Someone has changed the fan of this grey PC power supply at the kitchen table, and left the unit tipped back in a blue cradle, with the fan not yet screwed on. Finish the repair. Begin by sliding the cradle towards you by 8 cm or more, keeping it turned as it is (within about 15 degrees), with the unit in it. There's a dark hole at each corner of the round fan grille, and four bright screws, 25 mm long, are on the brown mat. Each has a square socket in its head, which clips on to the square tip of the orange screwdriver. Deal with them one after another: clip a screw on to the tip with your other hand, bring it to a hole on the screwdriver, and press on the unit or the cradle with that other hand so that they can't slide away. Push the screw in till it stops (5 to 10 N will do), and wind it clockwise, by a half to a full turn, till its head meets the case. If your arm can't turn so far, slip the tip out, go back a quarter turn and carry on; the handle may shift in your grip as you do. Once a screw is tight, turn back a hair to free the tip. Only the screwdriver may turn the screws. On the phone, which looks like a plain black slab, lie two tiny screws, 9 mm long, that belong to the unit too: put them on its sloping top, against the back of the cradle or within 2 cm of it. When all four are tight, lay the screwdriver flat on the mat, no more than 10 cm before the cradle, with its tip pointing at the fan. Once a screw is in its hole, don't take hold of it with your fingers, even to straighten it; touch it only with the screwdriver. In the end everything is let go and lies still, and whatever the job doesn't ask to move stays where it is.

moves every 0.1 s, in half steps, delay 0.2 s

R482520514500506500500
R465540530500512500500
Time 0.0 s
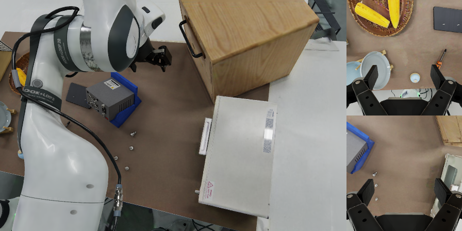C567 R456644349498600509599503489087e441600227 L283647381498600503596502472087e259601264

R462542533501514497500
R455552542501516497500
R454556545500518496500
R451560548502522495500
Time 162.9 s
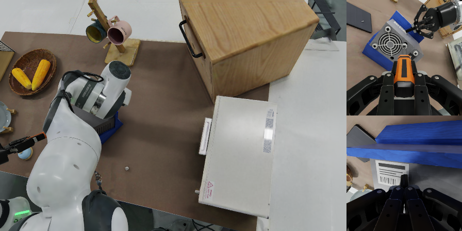C567 R377705350436577501543537417000e431606241 L342679315562555556577443470025e230606218

R490512480 L505502502
R490512480 L504504505
R490512480 L504504505
R490512480 L505506507
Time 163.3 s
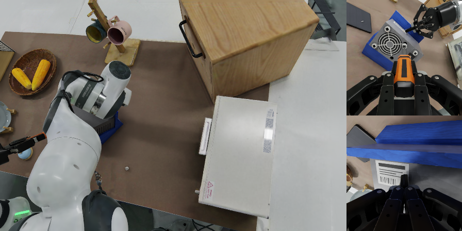C567 R377705350436577501543537417000e431606241 L343679315562555556577444470025e229606219

R490512480 L505508507
R490512480 L506508508
R490512480 L505508507
R490512480 L502506506
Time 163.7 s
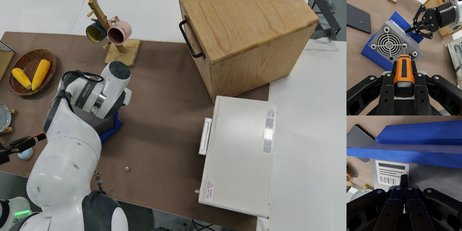C567 R377705350436577501543537417000e431606241 L343679315562555556577443470025e227606221

R490512480 L502506506
R490512480 L500506504
R490512480 L500506504
R490512480 L502506504
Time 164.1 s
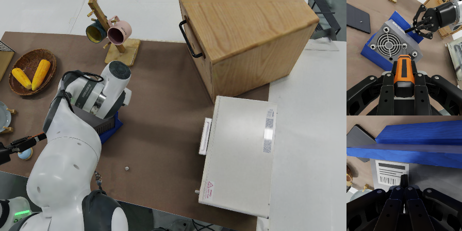C567 R377705350436577501543537417000e431606241 L343679316562555556577443470025e227606223

R490512480 L504506505
R490512480 L507506506
R490512480 L507508508
R490512480 L509508507
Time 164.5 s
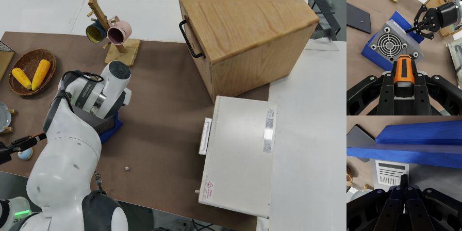C567 R377705350436577501543537417000e431606240 L344680316562555556577444470025e226605225

R490512480 L508510510
R490512480 L508510510
R490512480 L506510508
R490512480 L505508507
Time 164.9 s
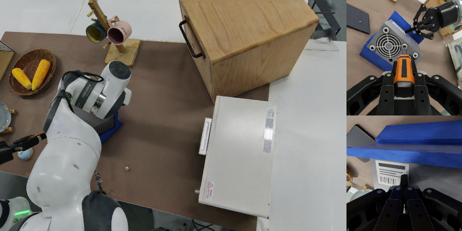C567 R377705350436577501543537417000e431606240 L345681317563555556577443470025e224605229

R490512480 L503508507
R490512480 L504508505
R490512480 L504508505
R490512480 L504508505
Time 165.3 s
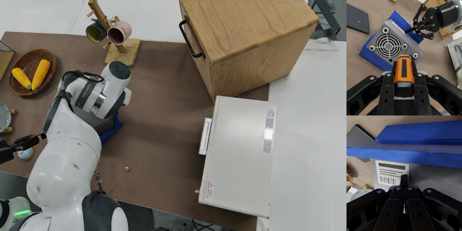C567 R377705350436577501543537417000e431606240 L345681317563555555576443469025e223605230

R490512480 L504508505
R490512480 L504508505
R490512480 L504508505
R490512480 L504508505
R490512480 L504508505
R490512480 L504508505
R490512480 L504508505
R490512480 L503508503503496501490
R490512480 L503506503506494498490
R490512480 L503506503527514519490
R490512480 L503506503549534540490
R490512480 L504504505566550560490
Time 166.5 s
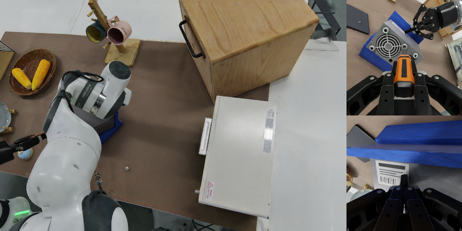C567 R377705350436577501543537417000e431606240 L345681317563554556576444468025e223605231

R490512480 L502504506574560569490
R490512480 L502502506578564574490e547486478
R490512480 L503500507576566575490
R490512480 L503500507577566577490
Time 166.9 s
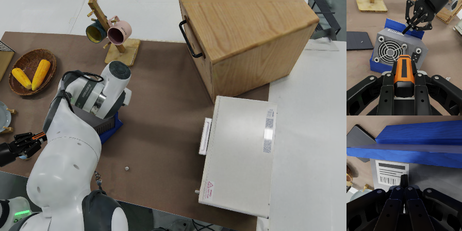C567 R377705350436577501543537417000e431606240 L345682317563552558573486433025e225605229

R490512480 L502500506577566577490
R490512480 L504500505577566577490
R490512480 L504500505577566577490
R490512480 L503500503567558570490
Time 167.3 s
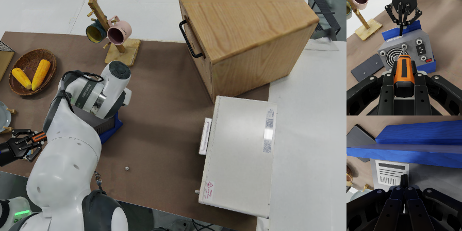C567 R377705350436577501543537417000e431606240 L345681317563551558544539419025e230604227

R490512480 L503500503557550561490
R490512480 L503502503551544555490e524494496
R490512480 L503502503547542552490e520494501
R490512480 L503504503561554564490
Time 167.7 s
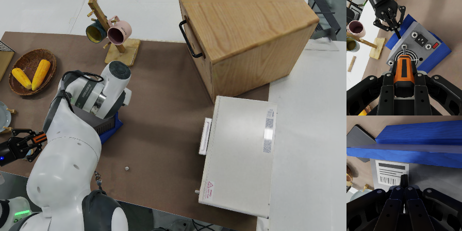C567 R377705350436577501543537417000e431606240 L345681317563551558510569429025e233603225

R490512480 L503504501574564575490
R490512480 L503504501582572585490
R490512480 L503504501588574589490
R490512480 L503506501589576591490
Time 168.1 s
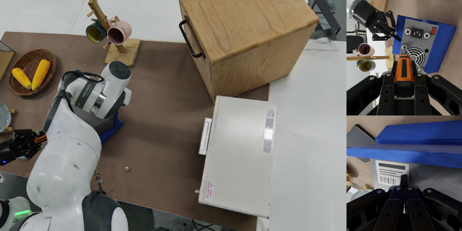C567 R377705350436577501543537417000e431606240 L345681317564551558464586464025e234603224

R490512480 L501506502592578592490
R490512480 L501506502593578594490
R490512480 L501506502594580593490
R490512480 L501506502595580595490
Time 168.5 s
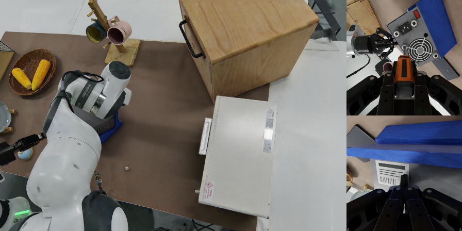C567 R377705350436577501543537417000e431606240 L346681317563551558428566521025e237603223

R490512480 L500506504595580595490
R490512480 L500506504595580595490
R490512480 L499506503597580594490
R490512480 L499506503597580594490
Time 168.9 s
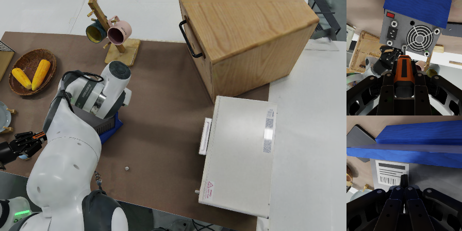C567 R377705350436577501543537417000e431606240 L346681317563552558429510569025e237603222

R490512480 L500506504597580594490
R490512480 L500506504569558569490
R490512480 L499508503545536546490
R490512480 L497508503527520528490
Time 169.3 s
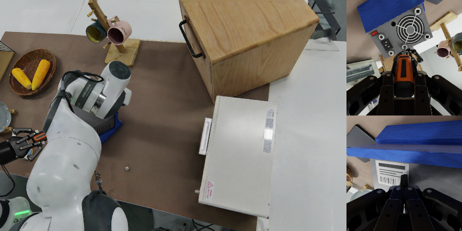C567 R377705350436577501543537417000e431606240 L346681317563552557464454581026e238603222

R490512480 L497508503517512519490
R490512480 L497508503513510516490
R490512480 L497508503512508514490
R490512480 L497510503510506513490
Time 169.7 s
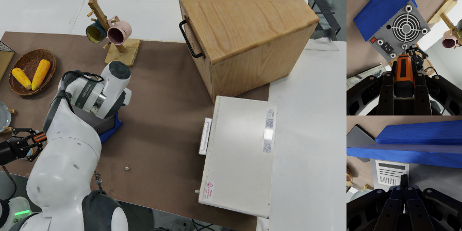C567 R377705350436577501543537417000e431606240 L346681317563552557472446579026e238603222

R490512480 L497510503509506511490
R490512480 L497510503509506511490
R490512480 L497510503506506510490
R490512480 L497510503506504510490
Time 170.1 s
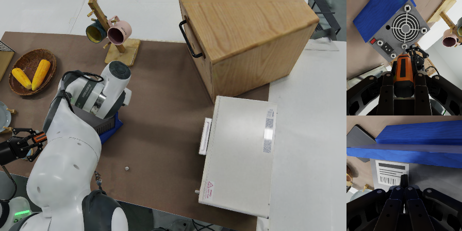C567 R377705350436577501543537417000e431606240 L346681317563552558474445579026e238603222

R490512480 L497510503506504510490
R490512480 L497510503506504510490
R493512483 L497510503490490496490
R497512486 L497510503474476478490
R500512489 L494508502474476478490
R501512493 L492506501479482485490
R501512493 L487506499485488491490
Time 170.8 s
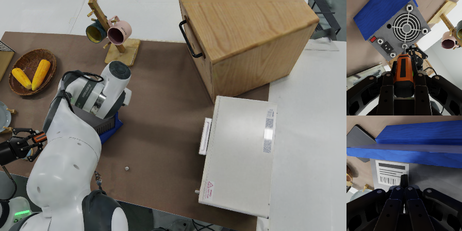C567 R377705350436577501543537417000e431606240 L347681317563552558466452581026e238603222

R501512493 L483506496488490492490
R501512493 L481504495486490493490
R501512493 L477502492486488493490
R501512493 L476500488485488491490
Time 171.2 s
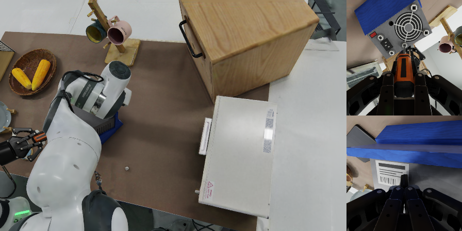C567 R377705350436577501543537418000e431606240 L347680317563552558461457581025e238603222

R501512493 L473500487485488491490e475512480
R501512493 L470498484485488491490
R501512493 L469496482489490494490
R501512493 L466494480496498500490
